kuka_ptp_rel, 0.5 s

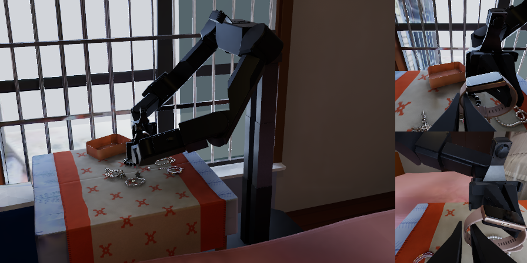R joints -38 22 63 -66 -26 49 -25, 513 40 150, 0 100 -1, 100 0 -1, 10. L joints 41 -20 -46 47 -3 -68 48, 574 51 147, -1 -100 0, -100 1 1, 5. Torso joints 40. Base. Camera 914 1697 795, -32 -88 -34, -94 34 0

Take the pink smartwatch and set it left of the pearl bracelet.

R: PTP_REL {A1 0.00, A2 0.94, A3 0.00, A4 -0.50, A5 0.01, A6 0.46, A7 -1.67}
R: GRIP(24.0)
L: PTP_REL {A1 0.19, A2 -1.15, A3 -0.86, A4 0.00, A5 -1.25, A6 0.00, A7 3.54}
L: GRIP(0.0)
